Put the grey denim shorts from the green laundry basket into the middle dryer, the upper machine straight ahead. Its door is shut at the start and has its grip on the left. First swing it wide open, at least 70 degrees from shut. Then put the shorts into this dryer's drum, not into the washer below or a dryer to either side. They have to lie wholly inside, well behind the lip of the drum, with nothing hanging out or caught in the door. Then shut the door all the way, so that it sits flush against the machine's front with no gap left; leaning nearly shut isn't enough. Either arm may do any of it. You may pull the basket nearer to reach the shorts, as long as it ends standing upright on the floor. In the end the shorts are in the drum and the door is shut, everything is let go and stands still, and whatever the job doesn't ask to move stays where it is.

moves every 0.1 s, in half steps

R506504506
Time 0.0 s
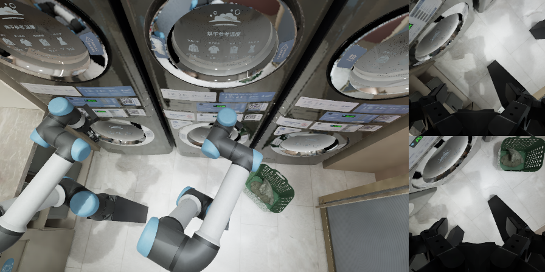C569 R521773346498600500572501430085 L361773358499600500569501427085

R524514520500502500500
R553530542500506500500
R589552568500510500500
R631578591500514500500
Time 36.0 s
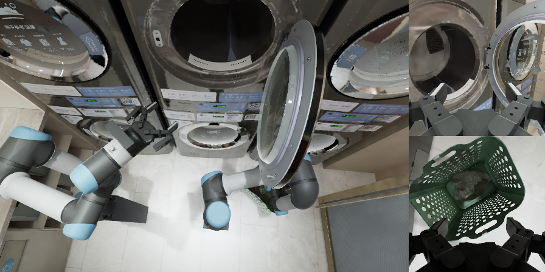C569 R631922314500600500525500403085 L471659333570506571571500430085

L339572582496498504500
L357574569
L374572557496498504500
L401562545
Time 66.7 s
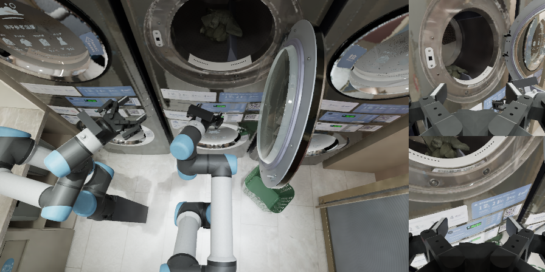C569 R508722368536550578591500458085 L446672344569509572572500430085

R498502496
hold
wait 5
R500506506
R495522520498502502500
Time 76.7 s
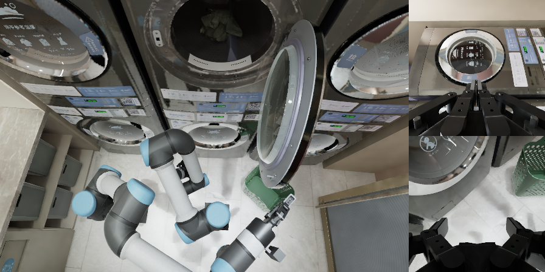C569 R479894342539585536567500426085 L568685271572500569500600500001

L508500550500480500500
L505500540500484500499
L490500533500488500499
L478500526500492500499
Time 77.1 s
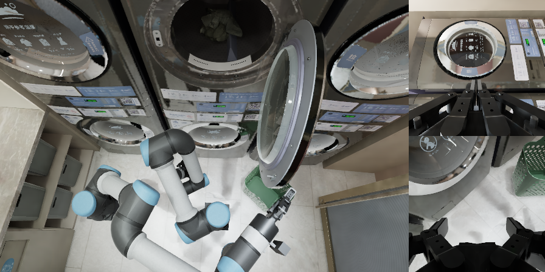C569 R479894342539585536567500426085 L569685276567500574500600500001

L466500523500492500499
L457498521500494500499
L451496522500494500499
L449496520500494500499
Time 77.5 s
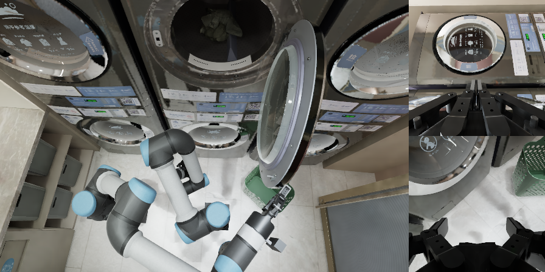C569 R479894342539585536567500426085 L565686278565500576499600500001

L457494515
L457494513
L457494513
L453494513
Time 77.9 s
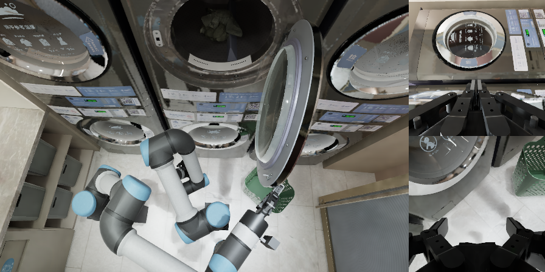C569 R479894342539585536567500426085 L560686279564500577499600500001

L451494514
L447494516500502498499
L447494516
L447494516
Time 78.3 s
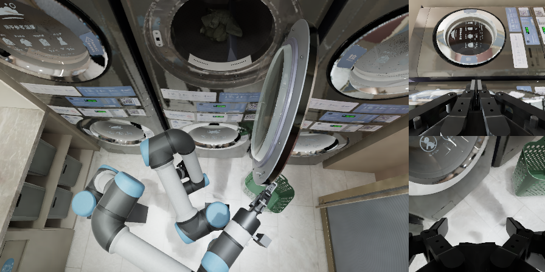C569 R479894342539585536567500426085 L555686281564500577499600500001

L455494513
L455494513
L455494513500504500499
L453494515
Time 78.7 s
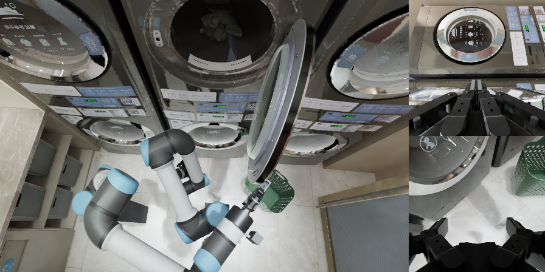C569 R479894342539585536567500426085 L549686283565500576500600500001

L449494518
L449494518
L449494518
L449494518
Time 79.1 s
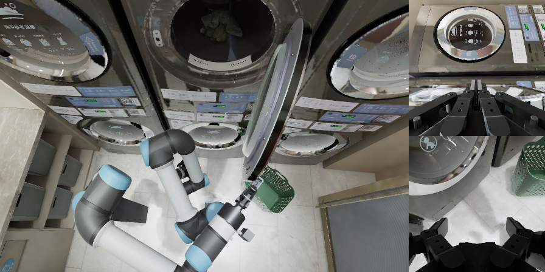C569 R479894342539585536567500426085 L544686284566500575499600500001

L457494515500502498499
L455496517
L455496517
L453496519500504500499
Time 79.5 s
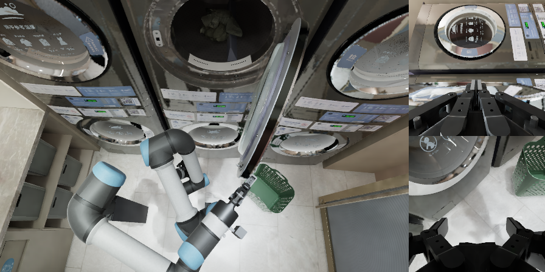C569 R479894342539585536567500426085 L539686286566500575500600500001

L451496522
L451496522
L451496522
L449496522
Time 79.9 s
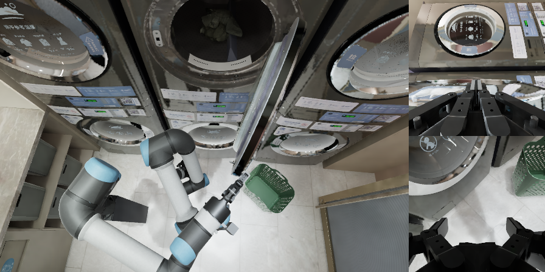C569 R479894342539585536567500426085 L534686289567500574499600500001

L459496519
L459496519
L459496521
L456496523
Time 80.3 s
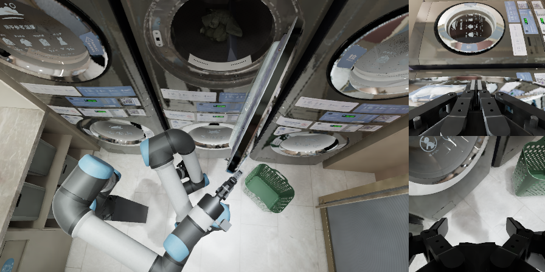C569 R479894342539585536567500426085 L530686290567500574499600500001

L454496525
L452496526
L452496526
L452496526
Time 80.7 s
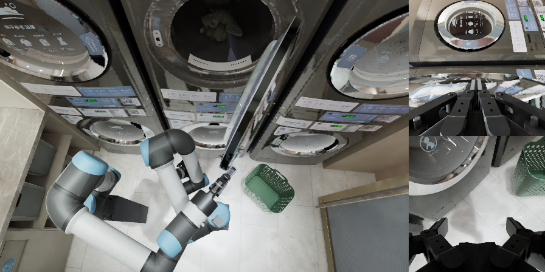C569 R479894342539585536567500426085 L524685293567500574499600500001

L454496527
L454496527
L454496529
L454496529
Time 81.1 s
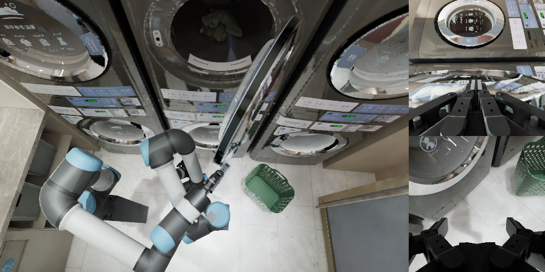C569 R479894342539585536567500426085 L519685296567500574499600500001

L454498531
L454498531500498498499
L454498531
L454498533
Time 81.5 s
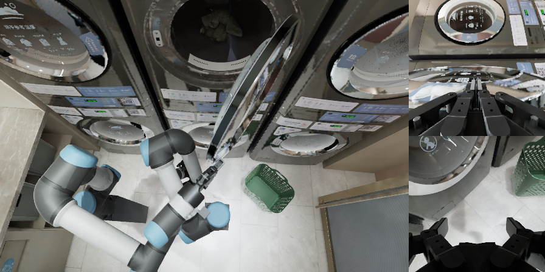C569 R479894342539585536567500426085 L514685299567500574500600500001

L456498533
L456498535
L456498535500498500499
L456498535
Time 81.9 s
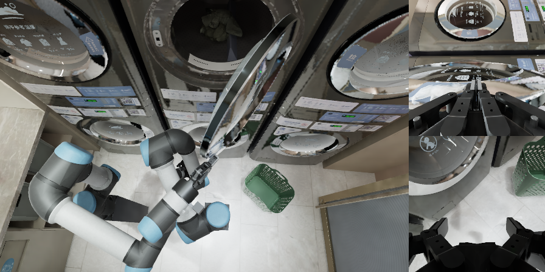C569 R479894342539585536567500426085 L509685303567500575500600500001

L456498535
L456498535
L458498535500498500499
L459498537
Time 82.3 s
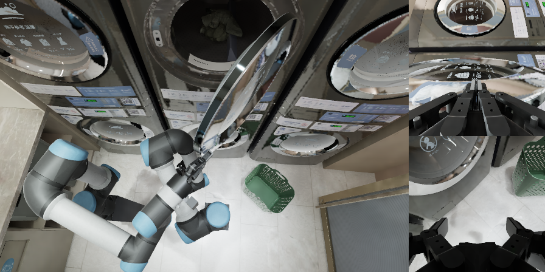C569 R479894342539585536567500426085 L505685306566500575500600500001

L459498537
L459498539
L459498539500498500499
L459498539
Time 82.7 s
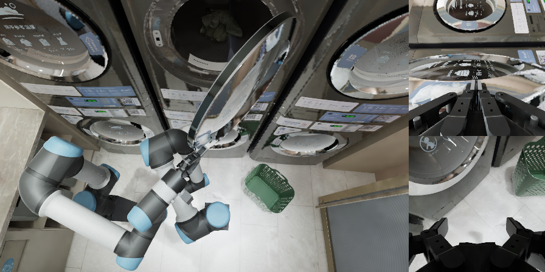C569 R479894342539585536567500426085 L501685310566500575500600500001

L461498537
L461498537
L461500539498498500499
L461500539
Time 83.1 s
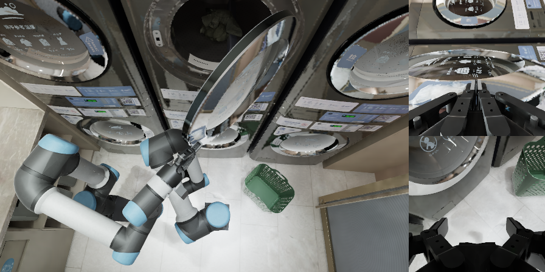C569 R479894342539585536567500426085 L496685315565500576500600500001

L463500541
L463500541500498500499
L463498541
L463498539
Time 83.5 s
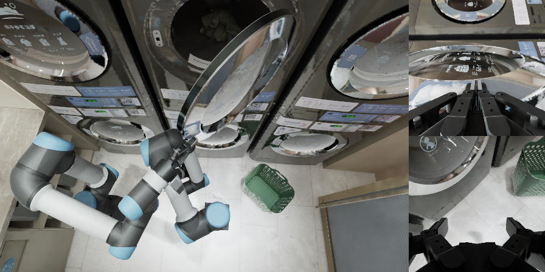C569 R479894342539585536567500426085 L492685319565500576499600500001

L463498541500498500499
L465500541
L465500543
L465500543500498500499
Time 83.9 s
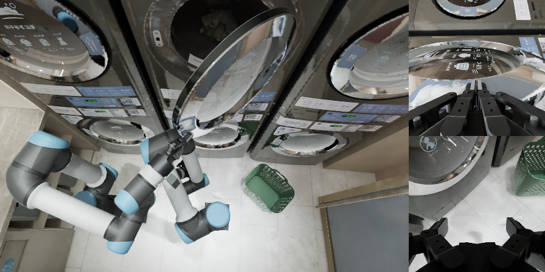C569 R479894342539585536567500426085 L488685324564500577499600500001

L465500543
L465500543
L465500543500498500499
L467500542500496500499
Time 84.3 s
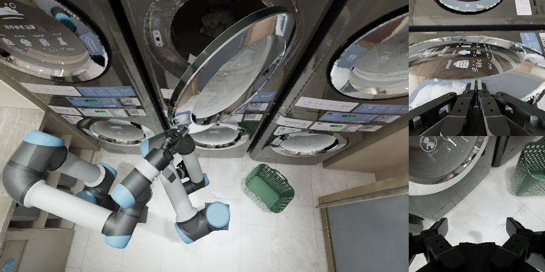C569 R479894342539585536567500426085 L485685329564500577499600500001

L467500542
L467500544500496500499
L467500544500494500499
L467500544
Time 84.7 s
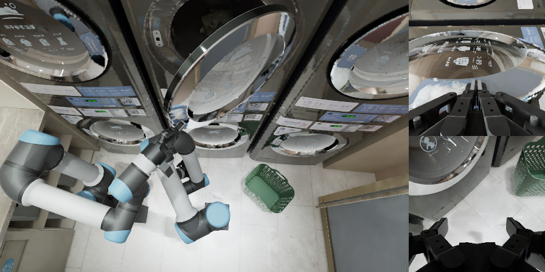C569 R479894342539585536567500426085 L482685333562500578499600500001

L467500544
L469500542500496500499
L469500544500494500499
L471500544500494500499
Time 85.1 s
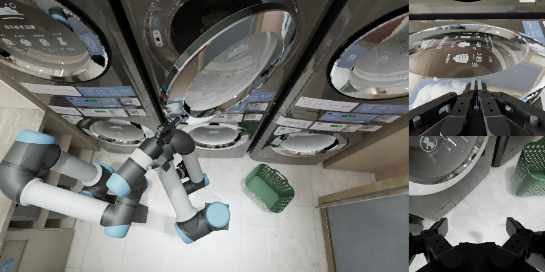C569 R479894342539585536567500426085 L478685339561500580499600500001

L471500546500494500499
L471500546500494498499
L471500546500494498499
L471500546500494500499
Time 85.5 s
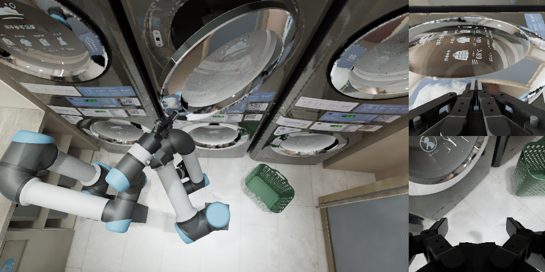C569 R479894342539585536567500426085 L475685344558500581500600500001

L471500544500494500499
L471500546500494500499
L473500546500494500499
L473500546500492500499
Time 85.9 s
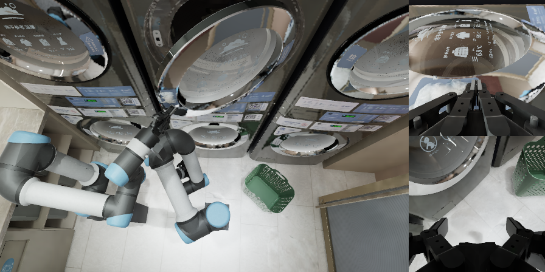C569 R479894342539585536567500426085 L473685349556500583500600500001

L473500548500492500499
L473500548500492500499
L475500548500494500499
L477500546500494500499
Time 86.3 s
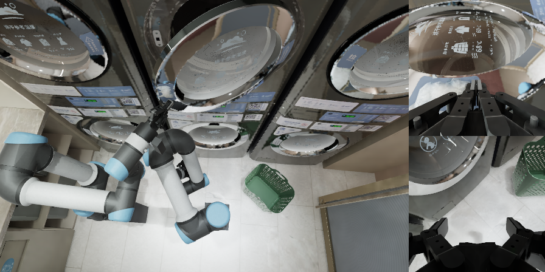C569 R479894342539585536567500426085 L470685355554500584500600500001

L479500546
L479498548500494500499
L479498548500494500499
L480498550500494500499
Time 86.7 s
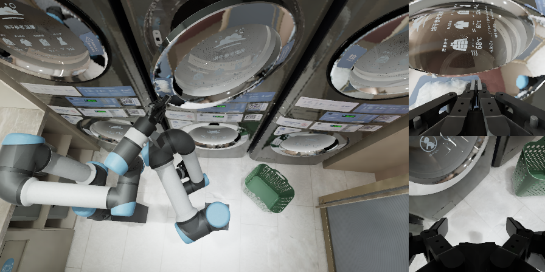C569 R479894342539585536567500426085 L468685360552500586500600500001

L482498549500494500499
L482500549500494500499
L481500547500494500499
L481500547500492500499
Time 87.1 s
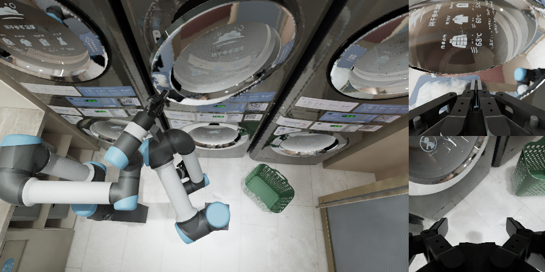C569 R479894342539585536567500426085 L466685366550501587499600500001

L483498547500492498499
L484498549500492498499
L486498549500494498499
L486498549500494500499
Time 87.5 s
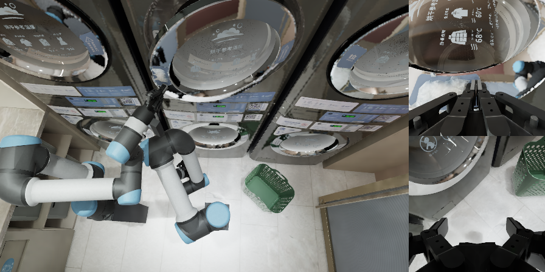C569 R479894342539585536567500426085 L464685371547501588500600500001

L486498549
L486498549500494500499
L486498549500494500499
L486498551502494500499
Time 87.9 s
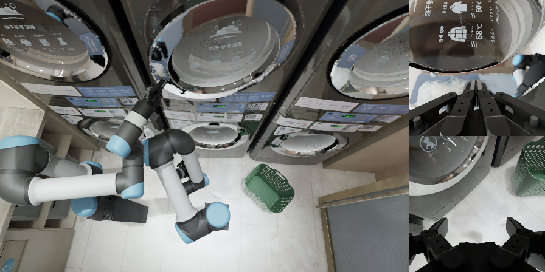C569 R479894342539585536567500426085 L463685377545501589500600500001

L488498551502494500499
L488498551502494500499
L490498551500494500499
L490498551500492500499
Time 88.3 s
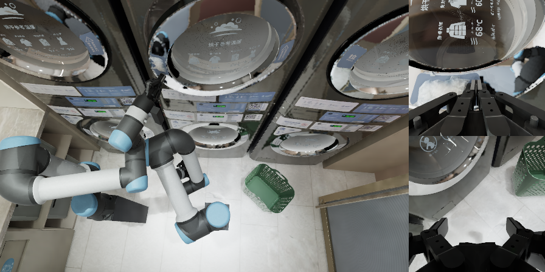C569 R479894342539585536567500426085 L461685383543500590499600500001

L490498551500492500499
L491498539
L491498537
L493498537500496498499
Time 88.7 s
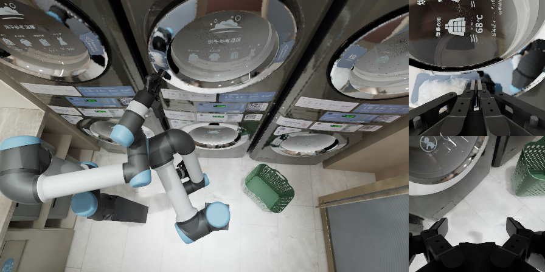C569 R479894342539585536567500426085 L461685389540500592499600500001

L493498537
L495498536500496498499
L495498536
L494498534500496500499
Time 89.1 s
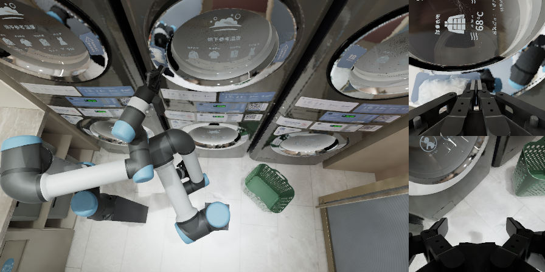C569 R479894342539585536567500426085 L460685393539500592500600500001

L494498531
L496500528500496500499
L496500524
L496500522
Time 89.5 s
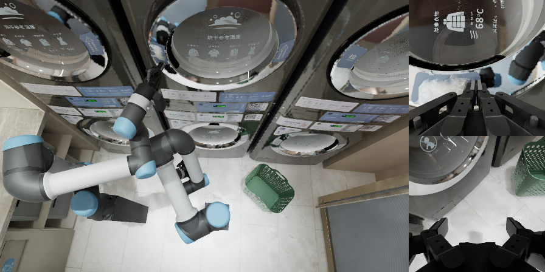C569 R479894342539585536567500426085 L460685396537500593500600500001

L495498520
L495498518500496500499
L495498516
L497498514
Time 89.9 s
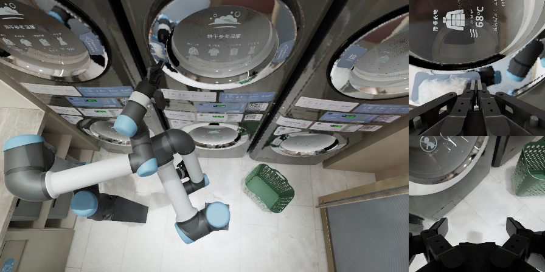C569 R479894342539585536567500426085 L460685398536500593500600500001

L497498514
L497498512
L497498512
L497500510500498500499
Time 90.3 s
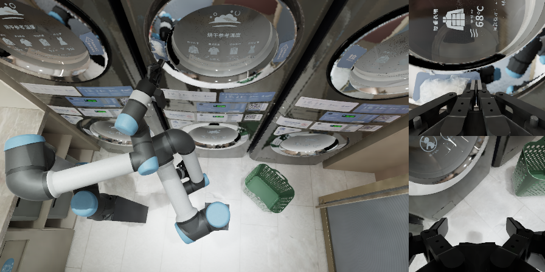C569 R479894342539585536567500426085 L460685400536501593500600500001

L497500510
L497500510
L497498510
L497498510500498500499
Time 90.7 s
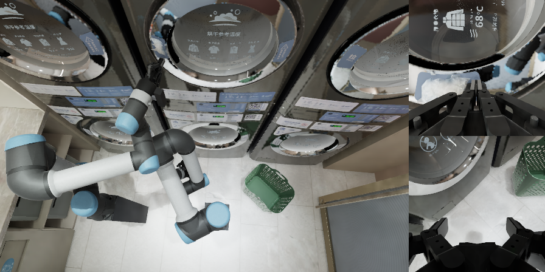C569 R479894342539585536567500426085 L460685401535501594500600500001

L497498508
L497498508
L497500508
L497500508
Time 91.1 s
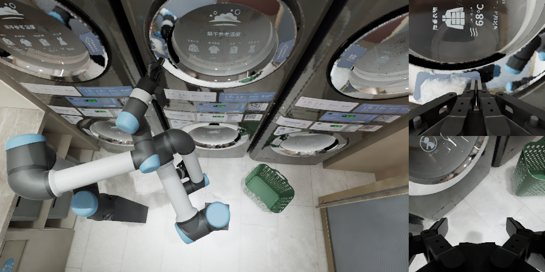C569 R479894342539585536567500426085 L460685402535501594499600500001

L499500508
L498498506
L498498504
L498498504
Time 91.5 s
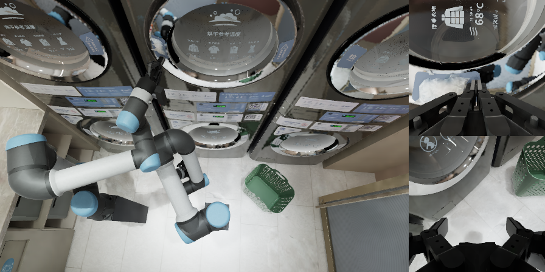C569 R479894342539585536567500426085 L460685403534501594499600500001

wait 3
L493500488
L490500477
L488496467500498500540
L485492459500498500540
L483488455500498500540
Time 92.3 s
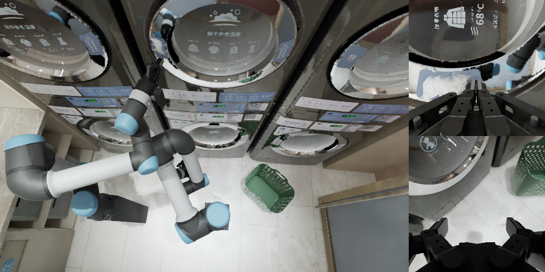C569 R479894342539585536567500426085 L458685400534501594500600500008

L483486455500500500540
L485488461500500500540
L485482465500500500540
L488478467500500500540
